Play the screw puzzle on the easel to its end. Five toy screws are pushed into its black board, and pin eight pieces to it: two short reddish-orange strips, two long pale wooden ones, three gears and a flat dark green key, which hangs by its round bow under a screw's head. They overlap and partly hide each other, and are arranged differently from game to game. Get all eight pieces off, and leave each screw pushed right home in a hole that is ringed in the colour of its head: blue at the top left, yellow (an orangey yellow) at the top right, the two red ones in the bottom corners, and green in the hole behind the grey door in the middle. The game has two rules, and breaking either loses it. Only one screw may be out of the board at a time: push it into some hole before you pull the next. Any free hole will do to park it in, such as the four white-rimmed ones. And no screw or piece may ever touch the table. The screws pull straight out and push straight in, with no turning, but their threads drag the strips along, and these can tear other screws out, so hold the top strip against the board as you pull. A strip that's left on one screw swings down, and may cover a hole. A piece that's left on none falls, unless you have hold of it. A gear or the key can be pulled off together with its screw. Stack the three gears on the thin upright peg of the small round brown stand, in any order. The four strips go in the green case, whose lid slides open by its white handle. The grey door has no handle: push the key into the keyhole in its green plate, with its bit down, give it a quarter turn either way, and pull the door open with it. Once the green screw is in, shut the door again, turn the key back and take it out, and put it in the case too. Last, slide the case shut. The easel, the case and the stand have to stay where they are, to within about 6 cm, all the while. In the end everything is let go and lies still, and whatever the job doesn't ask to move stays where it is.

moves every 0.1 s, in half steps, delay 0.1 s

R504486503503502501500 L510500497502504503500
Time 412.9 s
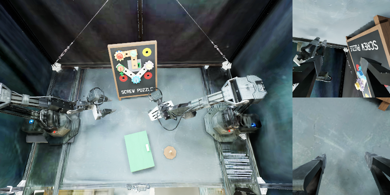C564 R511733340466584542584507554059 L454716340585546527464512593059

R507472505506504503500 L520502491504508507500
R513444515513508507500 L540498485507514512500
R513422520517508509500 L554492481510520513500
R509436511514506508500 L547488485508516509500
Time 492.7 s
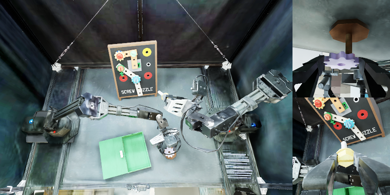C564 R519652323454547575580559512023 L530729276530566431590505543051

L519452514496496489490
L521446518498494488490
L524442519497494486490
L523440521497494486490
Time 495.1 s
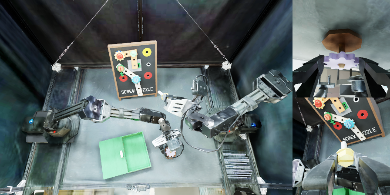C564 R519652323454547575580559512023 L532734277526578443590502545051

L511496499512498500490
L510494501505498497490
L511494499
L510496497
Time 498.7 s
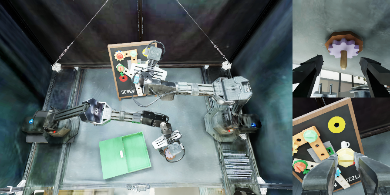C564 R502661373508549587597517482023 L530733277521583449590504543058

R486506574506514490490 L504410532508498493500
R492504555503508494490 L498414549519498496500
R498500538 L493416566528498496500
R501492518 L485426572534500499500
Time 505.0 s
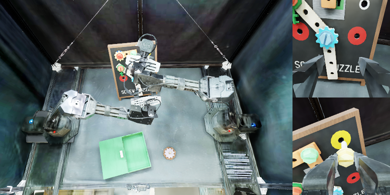C564 R500663384516546587597511477023 L495702360487542590598494517054

R502496499 L499478510503498494500
R502496499 L499478510503498494500
R501496497 L499478510502500495500
R502500503 L499478510502498495500
R501502511497500499490 L499478510502498495500
R502504515 L498478508502498495500
R504502519 L499478510502498495500
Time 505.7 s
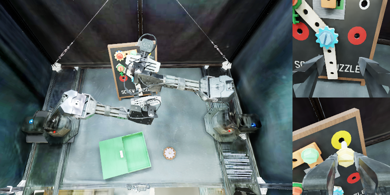C564 R500663385516547587597511477023 L495702360487542590598494517054

R502502520 L499478510503498494500
R502504515 L499478510503498494500
R501502513 L499478510502498495500
R503502514498502501490 L498478508
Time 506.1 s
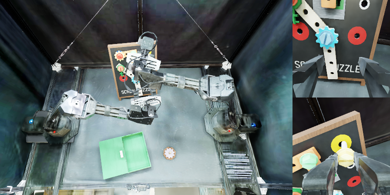C564 R500664387516547587597511476023 L495702360487542590598494517054

R504502516 L499478510503500494500
R503500514 L499478510503498494500
R501502513 L499478510502498495500
R500502512499504498490 L498478508502498495500
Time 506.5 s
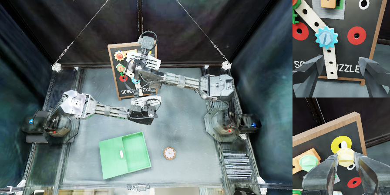C564 R501664388516547587596511476023 L495702360487542590598494517054

R497506511498504501490 L499478510502498495500
R493510504 L499476510503498494500
R493512504 L499476510503500494500
R493514504 L499478510502498495500
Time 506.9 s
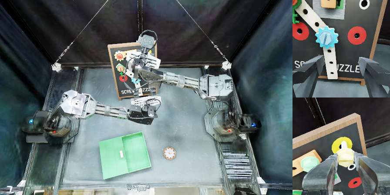C564 R500663388516548586596512475023 L495702360487542590598494517054

R497512511 L499478510502498495500
R497506515 L498478508502498495500
R498506517 L499476510503498494500
R505508518500498500490 L499478510503498494500
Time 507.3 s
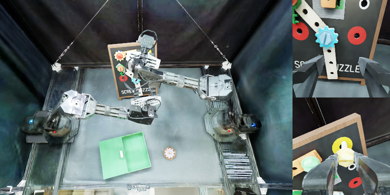C564 R500663388516548586596512475023 L495702360487542590598494517054

R510504517504494503490 L499478510503498494500
R513502520505492504490 L499476510502498495500
R514506522505490509490 L499478510503498494500
R518508524505486509490 L499478510503498494500
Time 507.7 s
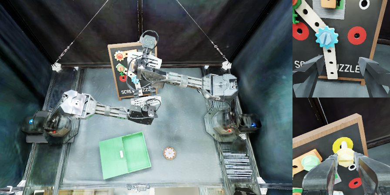C564 R501663388511547588597514480023 L495702360487542590598494517054

R516510525507486508490 L499478510502498495500
R517514527507486508490 L499478510503498494500
R518516531507486508490 L499478510503500494500
R518514531503492505490 L499476510502498495500
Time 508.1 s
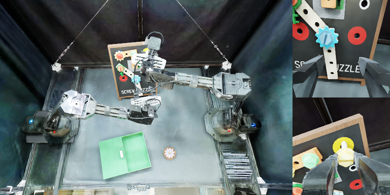C564 R502663388498544590597521492023 L495702360487542590598494517054

R516516532502496503490 L498476508502498495500
R514516533504498503490 L496478509502498495500
R514516533 L499478510503498494500
R514516533 L499476510503498494500
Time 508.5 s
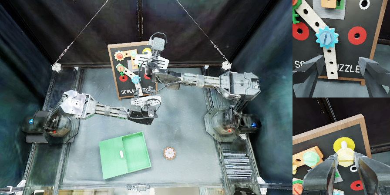C564 R503663388490543590597525499023 L495702360487542590598494517054

R514516533 L499478510502498495500
R512516534501506497490 L499478510502498495500
R511516533501506497490 L499478510502498495500
R512514534501506497490 L499476510503498494500
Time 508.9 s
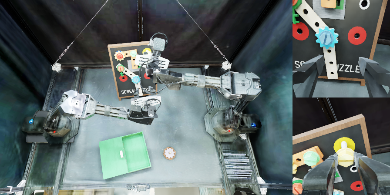C564 R503663388489542590597525500023 L495702360487542590598494517054

R511514533499506498490 L499478510502498495500
R512514534499506498490 L499478510502498495500
R512516534500506496490 L499478510503498494500
R513516532500506496490 L499478510502498495500
R511518533500508496490 L499478510502498495500
R514516533501508497490 L499478510502498495500
R514516533500508496490 L499478510503498494500
R514514533500508496490 L499478510502498495500
R514516533500508496490 L499478510502498495500
R512518534501508497490 L499476507503500494500
R514516533501508497490 L499476510503498494500
R514516533500508496490 L499478510502498495500
R514516533500508496490 L499478510502498495500
R514516533500508496490 L499478510502498495500
R514516533500508496490 L499478510502498495500
R514514533501506497490 L499478510502498495500
R513516532500506496490 L499478510502498495500
R514514533501508497490 L499478510502500495500
R514516533500508496490 L499478507503500494500
R510518526500506496490 L499476510503498494500
R505518520 L498476508502498495500
R503500505500502500490 L498476508502498495500
R504484491499500503490 L499478510502498495500
R499492489498508497490 L499476510503498494500
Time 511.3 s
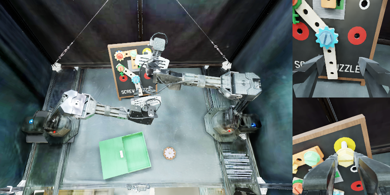C564 R503663388488542590597526500023 L495702360487542590598494517054

R492502486495512491490 L499480510502498495500
R489510488495510491490 L498478508502498495500
R483516486493514488490 L499478510502498495500
R482514487493520483490 L499478510502498495500
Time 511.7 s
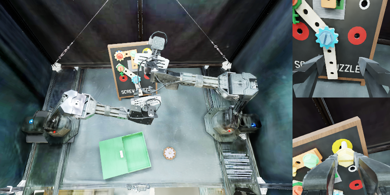C564 R503661387496544590597523493023 L495702360487542590598494517054

R482516487492524482490 L499478510503498494500
R482514487491524484490 L499476510503498494500
R484512488493516488490 L499478510
R488512491495510491490 L499478510
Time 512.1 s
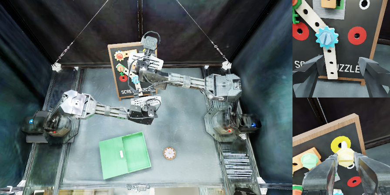C564 R502662386512547588597514479023 L495702360487542590598494517054

R489508492 L499476510503498494500
R489510492 L499478507502500495500
R494508497 L498480508
R497508499 L498482508
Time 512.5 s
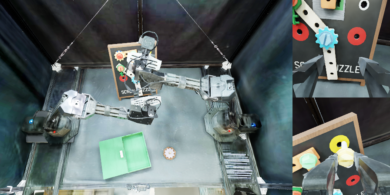C564 R501662385516547587596512475023 L495701360487542590598494517054

R497508499 L498482508
R496508497 L498482508
R496508497 L497482506
R496510497 L498486508
R496508497 L498488508
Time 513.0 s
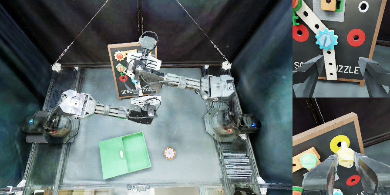C564 R501662386516547587596512476023 L495700360488542590598493517054

R497508499 L498488508
R497510499 L498490508
R496506497 L498490508
R497506499 L498492508
R497506499 L498494505
R497508499 L499496503
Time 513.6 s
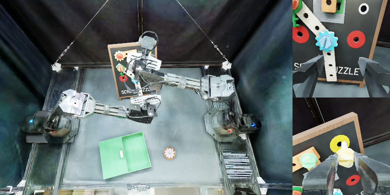C564 R501662385516548587596511476023 L495700360488542590598492517054

R497508499 L499496503
R497506499 L497496504
R497508499 L499496503
R497506499 L498496501
R497508499 L501496502
R497508499 L501496502
R497506499 L499496503
R497506499 L497496504
R498506501 L498496501
R497506499 L499496503
R497506499 L501496502
R498506501
R497506499
R497506499
R495510496502500499490 L499496503
R493516495503500498490
R491518491505500497490 L499496503
R491514491
R491512491
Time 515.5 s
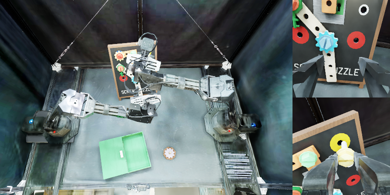C564 R500664385516546587597511476023 L495699361488542590598492517054

R495508496
R502502499
R504496503501500502490
R503494501
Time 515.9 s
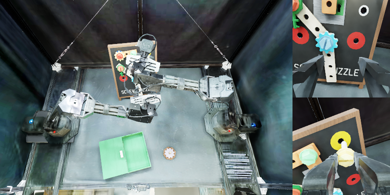C564 R500664385516546587597510477023 L495699361488542590598492517054

R503492501
R504490500
R504492500
R504490500
R504490500
R503492498
R504492500
R504490500
R504492500
R504490500
R504492500
R504490500
R504490500
R504488500
R504490500
R504490500
R504492500
R504490500
R504490500
R504492500
R504492500
R504492500
R504490500
R504490500
R506490506
R507488512503504505490
R505486513503502505490
R507494517
